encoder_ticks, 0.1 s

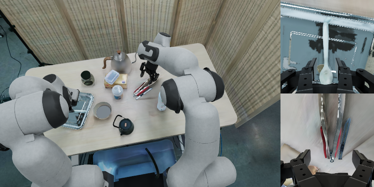R joints 7 38 1 -94 23 117 1, 609 -88 94, -27 32 -91, -77 -63 1, 70. L joints 6 14 11 -143 -6 157 72, 446 388 63, 0 0 -100, -100 9 0, 32. Camera -41 -26 1096, 48 -2 -88, -6 -100 -1
2129,2483,2062,975,2305,3378,2057,70,2113,2207,2169,416,1981,3834,2865,32

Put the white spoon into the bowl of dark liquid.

2129,2483,2062,975,2305,3378,2057,70,2124,2253,2154,426,1959,3872,2882,32
